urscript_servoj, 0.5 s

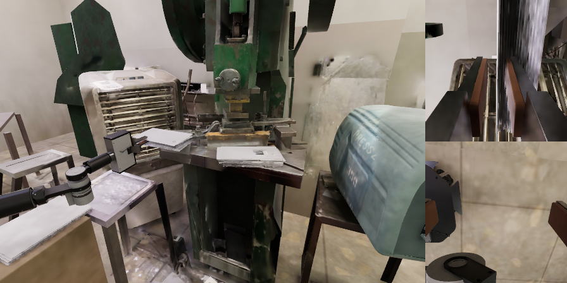R joints 70 40 -25 -100 139 114 51, 296 -498 155, -1 -1 -100, 1 -100 1, 74. L joints 24 30 -20 -99 15 29 -3, 786 560 63, 99 -13 5, 5 0 -100, 12. Torso joints 301. Base. Head 19 20. Camera 116 14 358, 88 31 -35, 33 -94 0
servoj([1.2293, 0.7053, -0.4319, -1.7480, 2.4226, 1.9942, 0.8843]) # right
rq_move(0) # right
servoj([0.4141, 0.5161, -0.3560, -1.7218, 0.2697, 0.5017, -0.0472]) # left
rq_move(215) # left
set_torso([0.301])
set_base([0.000, 0.000, 0.0000])
set_head([0.3363, 0.3506])

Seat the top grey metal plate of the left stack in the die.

servoj([0.3166, 0.4906, -0.2933, -1.7580, 0.1268, 0.5246, 0.0429]) # left
rq_move(255) # left
set_base([0.000, 0.000, 0.0001])
set_head([0.3337, 0.3491])
